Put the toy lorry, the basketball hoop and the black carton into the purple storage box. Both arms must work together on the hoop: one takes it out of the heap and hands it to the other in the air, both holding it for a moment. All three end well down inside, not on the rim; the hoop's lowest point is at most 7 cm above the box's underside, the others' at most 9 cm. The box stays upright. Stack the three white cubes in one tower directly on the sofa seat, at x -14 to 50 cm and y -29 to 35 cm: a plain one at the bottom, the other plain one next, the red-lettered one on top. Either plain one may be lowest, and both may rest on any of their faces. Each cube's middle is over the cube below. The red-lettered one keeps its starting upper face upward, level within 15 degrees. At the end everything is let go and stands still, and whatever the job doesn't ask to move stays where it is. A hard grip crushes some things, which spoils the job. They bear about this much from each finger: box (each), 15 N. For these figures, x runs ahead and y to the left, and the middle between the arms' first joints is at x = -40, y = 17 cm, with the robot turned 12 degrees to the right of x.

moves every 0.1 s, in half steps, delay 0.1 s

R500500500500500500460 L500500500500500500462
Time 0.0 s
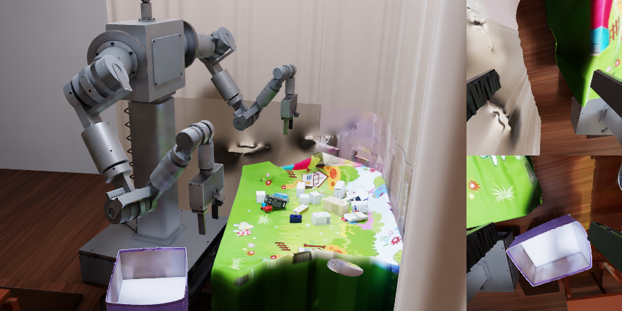C520 R481681583502600501464501407096e428665593 L574682831500600500464500407096e527666852

R500500500500500500460 L500500500500500500462
R500500500500500500485 L500500500500500500487
hold
hold
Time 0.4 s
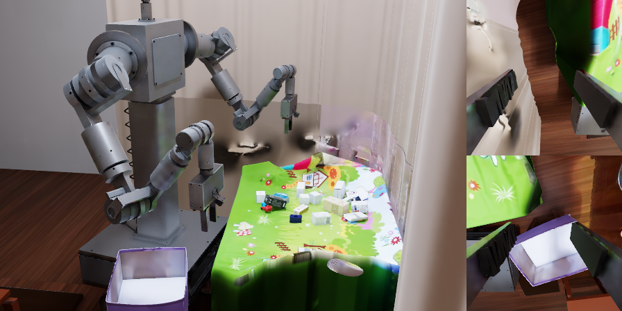C520 R481681583502600501464501407057e428665593 L574682831500600500464500407060e527666852

hold
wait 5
R507504506e501500504
R524512523502496499500e509502514
R548522546502492499500e519502527
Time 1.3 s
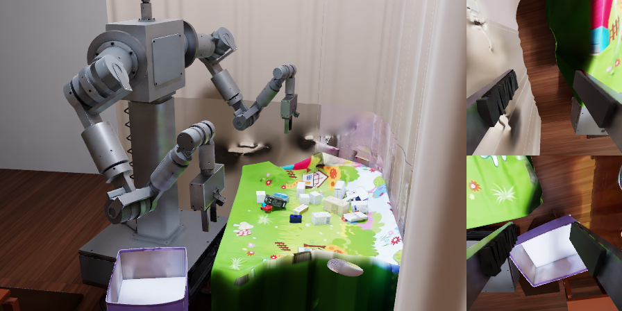C520 R482682584502600501464502407056e429665595 L574682831500600500464500407059e527666852

R571532574501488497500e528502541
R585538600503484497500e535500551
R595542624503482497500e543498561
R601544648502480495500e545494568
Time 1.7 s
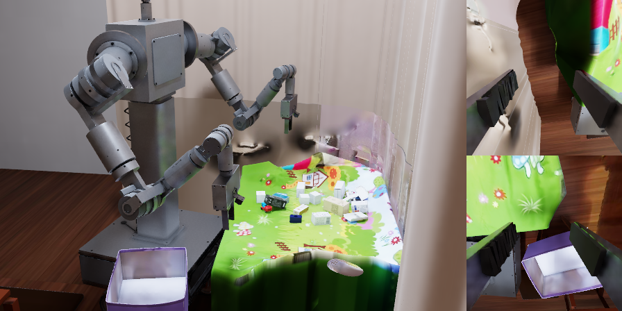C520 R499690602505600503474504404056e435665604 L574682831500600500464500407059e527666852

R602544671502478493500e550490575
R596544688499476492500e550484580
R584540697498476490500e550478581
R574536699496478489500e548474580
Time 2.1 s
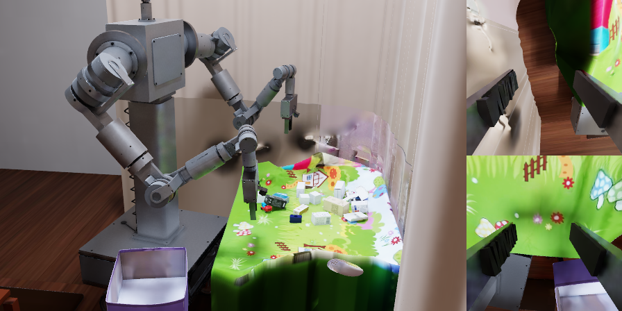C520 R521700640510599504491505401056e446662620 L574682831500600500464500407059e527666852

R562530697495480487500e549468582
R549528685492480486500e541466579
R541524669492482484500e537464576
R535522647491484482500e532464567
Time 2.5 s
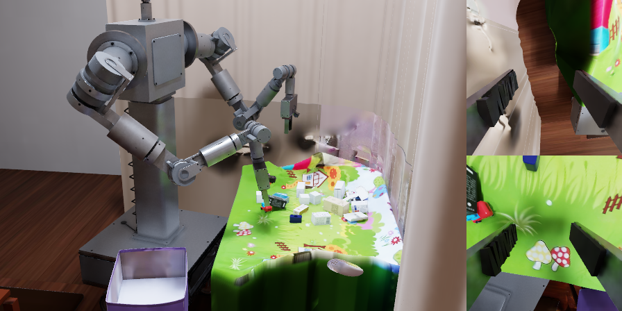C520 R535707682521598502506501400056e455656637 L574682831500600500464500407059e527666852

R531516625491486482500e527464560
R526514601494488483500e521468554
R524510581494490483500e516472543
R519506561494494485500e514474535
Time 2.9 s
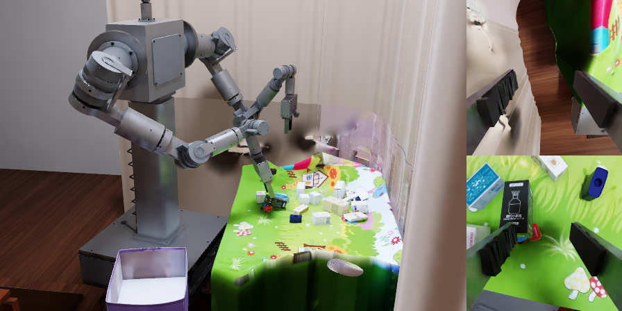C520 R542711708534594499515494401056e460648650 L574682831500600500464500407059e527666852

R515502539496496489500e510482526
R508500521498498494500e504488516
R503500507e503494507
hold
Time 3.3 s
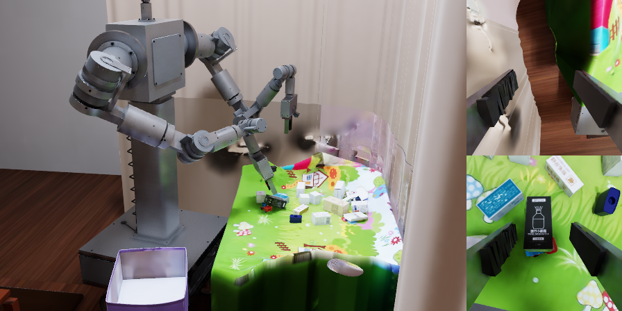C520 R544712715540591498517490402056e462645655 L574682831500600500464500407059e527666852

hold
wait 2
R503510501e500496506
R511532506e499494515
R518554508500498500500e499488526
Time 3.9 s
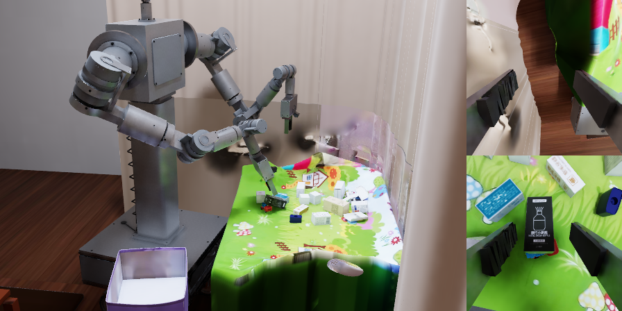C520 R545714715541591498517490402056e462645656 L574682831500600500464500407059e527666852

R517562504e498488529
R513556499e496488529
R506536498e497492520
R500514500e501496508
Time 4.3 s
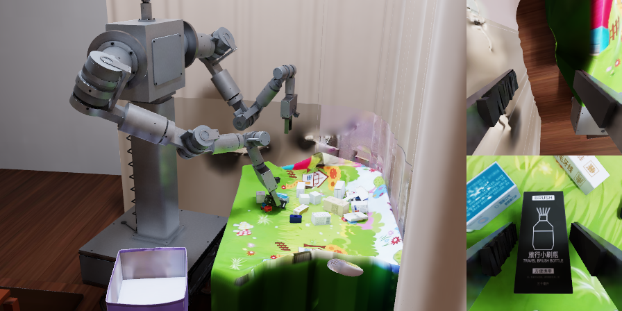C520 R549726716541591498518490402056e462643661 L574682831500600500464500407059e527666852

hold
hold
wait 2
R500500500498500501495
R500500500498500501495
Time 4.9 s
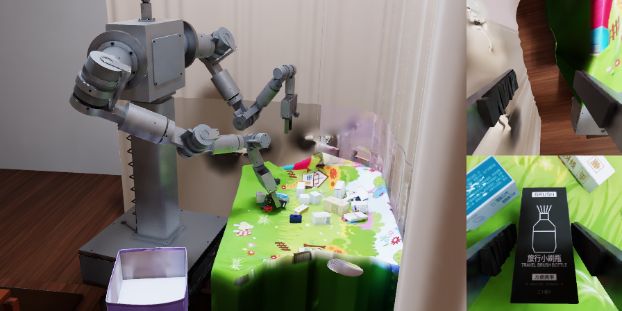C520 R549727716540591498518490402055e462642661 L574682831500600500464500407059e527666852

R500498500500498500495
R501500497500500500495
R501502497500500500495
R501500502500500500495
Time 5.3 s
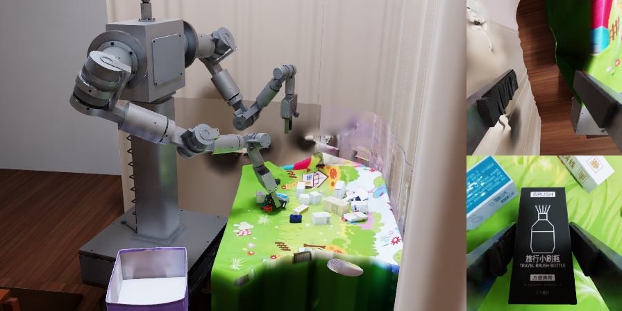C520 R549727716540591498518490402048e462642661 L574682831500600500464500407059e527666852

R500500500500500500495
R500498500500500500495
R499500498500500500495
R500500500500500500495
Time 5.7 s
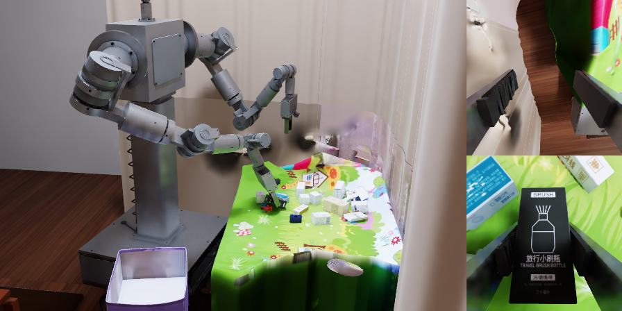C520 R549727716540591498518490402041e462642662 L574682831500600500464500407059e527666852

hold
hold
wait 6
R497458499
R497416497
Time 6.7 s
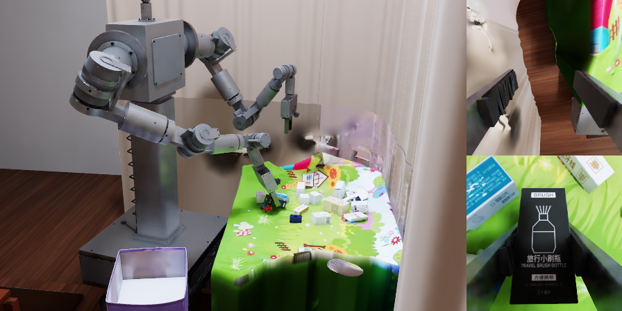C520 R548725716540592498518490402038e462643660 L574682831500600500464500407059e527666852

R483420477
R465430458
R457438448
R452438448e480536443
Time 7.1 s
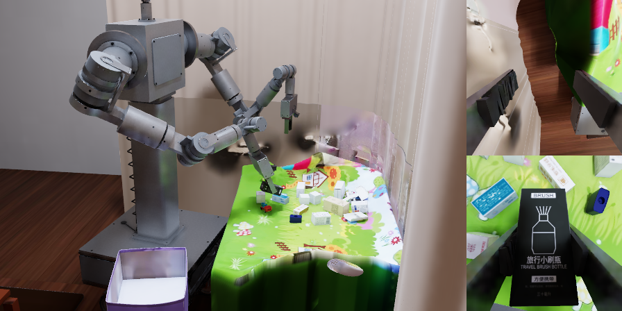C520 R543708710540592498519489402038e462647649 L574682831500600500464500407059e527666852

R453442450e481530451
R453442450
R476468471
R498494494
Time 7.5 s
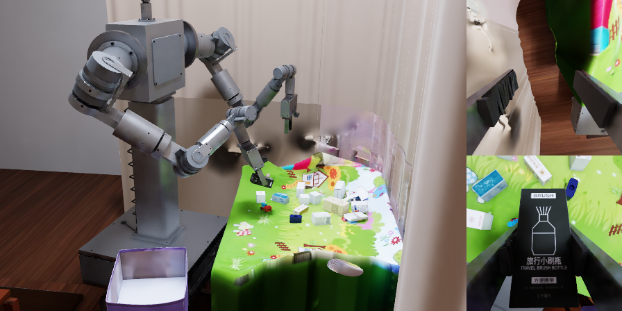C520 R533696700540592498518489402038e460652639 L574682831500600500464500407059e527666852

hold
hold
R501500497502502499500e497502499
R502494489504512499500e494504502
R503488475506524500500e490508506
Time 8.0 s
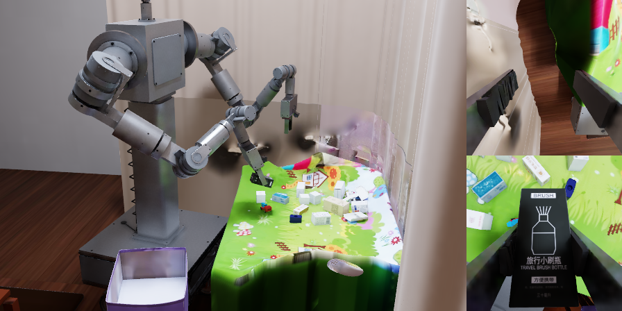C520 R533695698541591498516490402038e459653638 L574682831500600500464500407059e527666852

R506486466510536498500e484512508
R505484451513548499500e478514510
R501484435515556499500e475516512
R497486420517566500500e470520511
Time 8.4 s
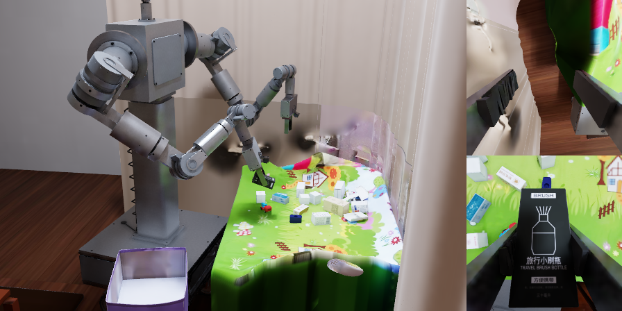C520 R534692689540591492484498401038e455655640 L574682831500600500464500407059e527666852

R486494402518576502500e467520515
R474502388516584502500e463520514
R458512375515590505500e463520514
R439520367513598506500e460520513
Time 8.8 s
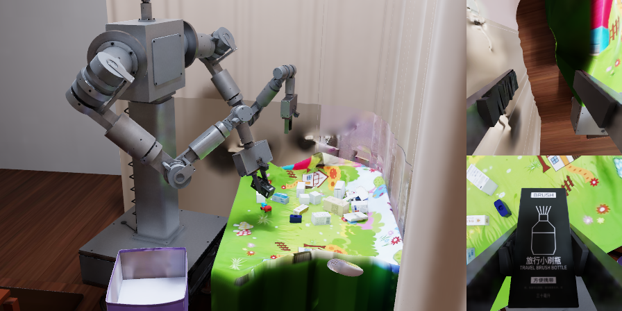C520 R530691665530593481429509430038e448660643 L574682831500600500464500407059e527666852

R418528364510602509500e459520511
R397536366507604512500e459518511
R379540373501606515500e459518509
R364540385498604516500e460516507
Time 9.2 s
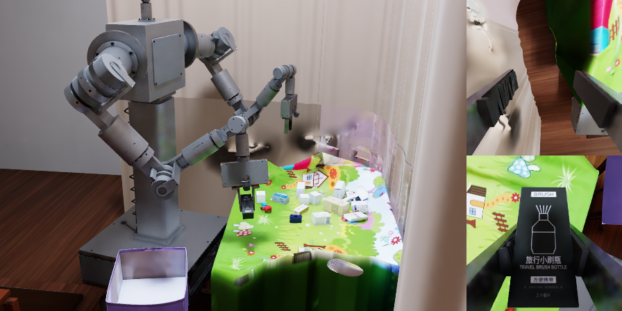C520 R510697634503596472400504504038e439664645 L574682831500600500464500407059e527666852

R352538398494602517500e460516507
R344534416491598521500e461514504
R345528435488592524500e465512503
R354520453486584525500e469510503
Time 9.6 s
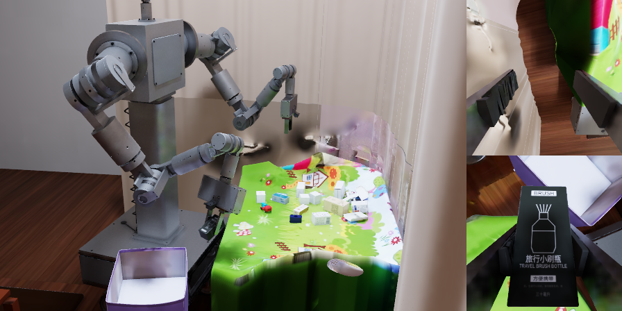C520 R476704613467592477433494574038e431667647 L574682831500600500464500407059e527666852

R370512468485572523500e471510503
R387506479486560520500e475508501
R408504488487548518500e479506502
R433502493490534514500e485504499
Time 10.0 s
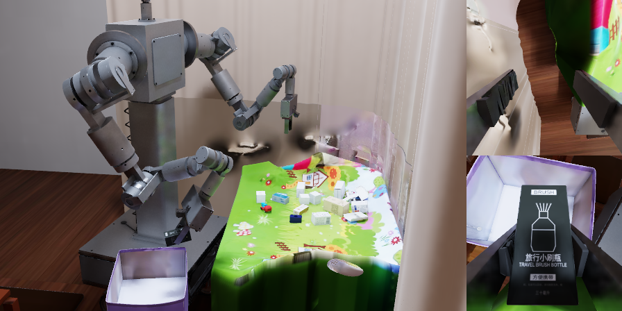C520 R449707606444582491481497598038e425669647 L574682831500600500464500407059e527666852

R464500496495518508500e491502499
R489500498499506503500e498500501
hold
hold
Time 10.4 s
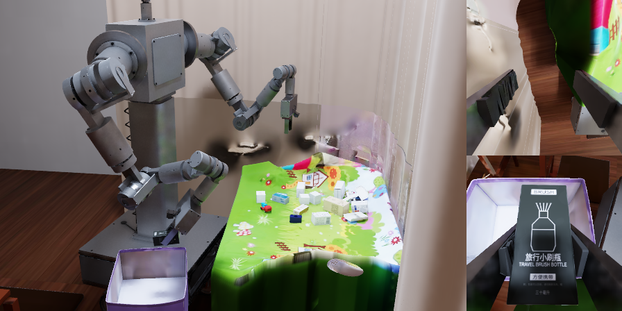C520 R442707605438579496494500600038e423669647 L574682831500600500464500407059e527666852

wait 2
R493520494498498501500e487504499
R473576480497494503500e457514493
R445638474498492505500e421524485
R415676485e398526479
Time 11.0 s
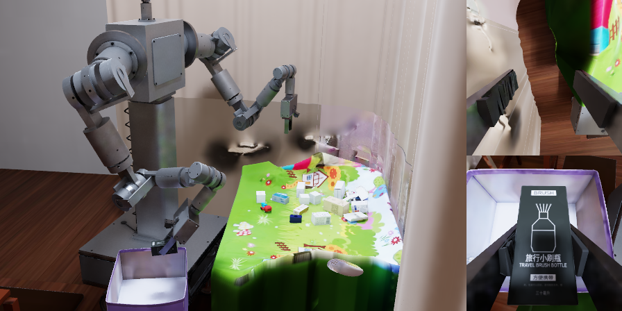C520 R438719602438578493490501600038e417671646 L574682831500600500464500407059e527666852

R398678503502502499500e391520478
R397650516504508499500e405512481
R426590513503510501500e441506486
R468530506e478502493
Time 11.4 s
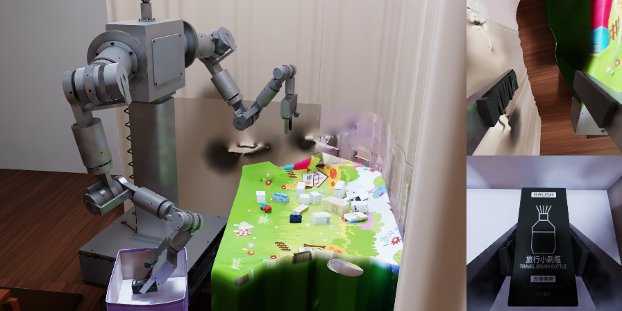C520 R420753603439579495493500600038e397675642 L574682831500600500464500407059e527666852

R494504500
hold
hold
hold
R500500500500500500513
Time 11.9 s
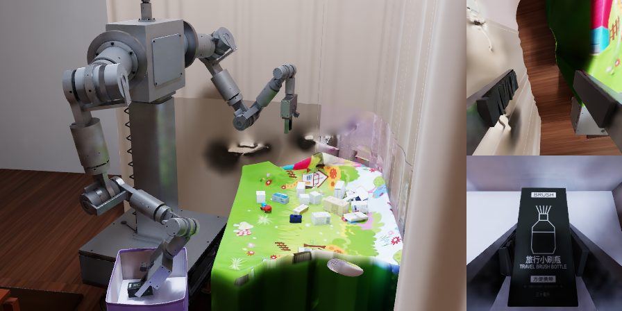C520 R417756604438579496494500600038e395675641 L574682831500600500464500407059e527666852

R500500500500500500513
hold
hold
hold
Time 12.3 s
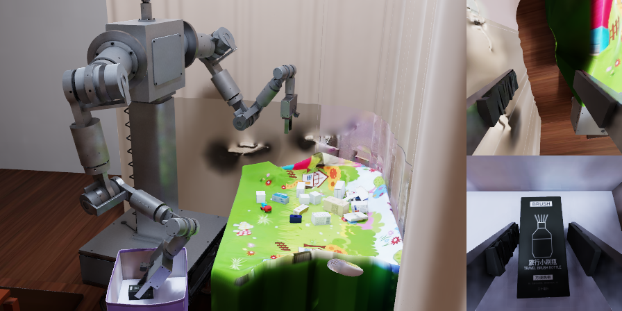C520 R417756604438579496494500600051e395675641 L574682831500600500464500407059e527666852

hold
R506460500500500489500
R513420499501500480500
R536424504501498480500
R562436504500498478500
R572440504502500478500
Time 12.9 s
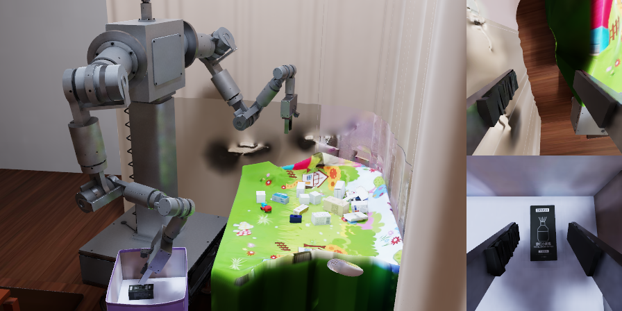C520 R423741604449586497494500600051e392675644 L574682831500600500464500407059e527666852

R574442504501500480500
R575440506501500480500
R573440506501500480500
R573440506501500487500
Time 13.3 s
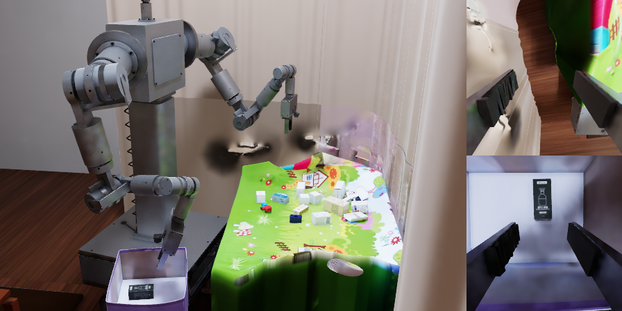C520 R439728605463593498494500600051e400674644 L574682831500600500464500407059e527666852

R572440509501498491500
R576438509499498492500
R575436510500500494500
R575436510501500491500
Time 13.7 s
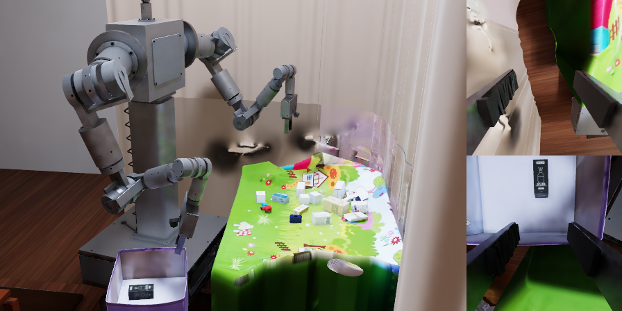C520 R455714607470595498494500600051e413673643 L574682831500600500464500407059e527666852

R573438511501500491500
R540466504
R511492500
hold
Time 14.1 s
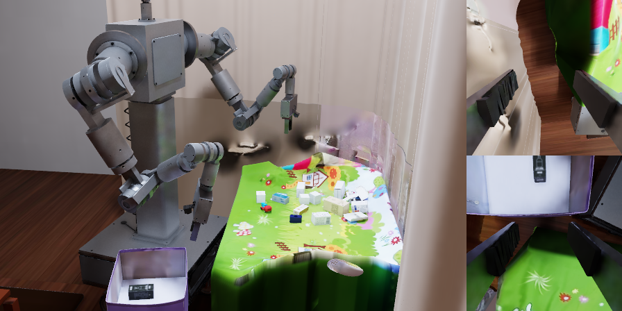C520 R466704609474596499494500600051e425670642 L574682831500600500464500407059e527666852

hold
R510502505502492499500e503500501
R540508521502476495500e510496509
R579514545507456491500e520490518
R611518573510434488500e532484522
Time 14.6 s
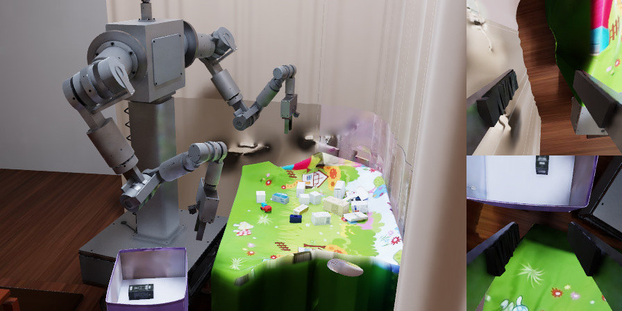C520 R473706612477597497480498598051e426669643 L574682831500600500464500407059e527666852

R634520603511420483500e537480529
R645518633512410480500e541476534
R647514660511404479500e546472536
R638510681511402479500e548468537
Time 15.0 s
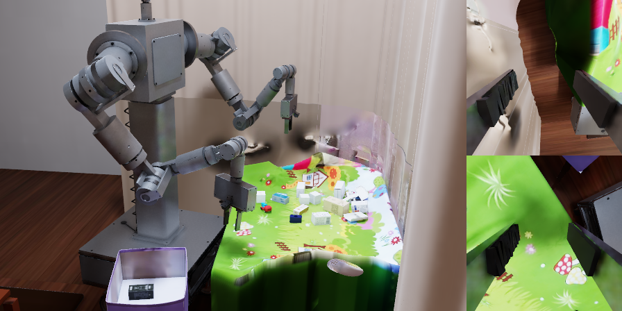C520 R503710638494600496425498566051e435664650 L574682831500600500464500407059e527666852

R619508692507402480500e548466535
R595508693505408481500e543464535
R570508679504416481500e538466533
R548508659502426484500e534468528
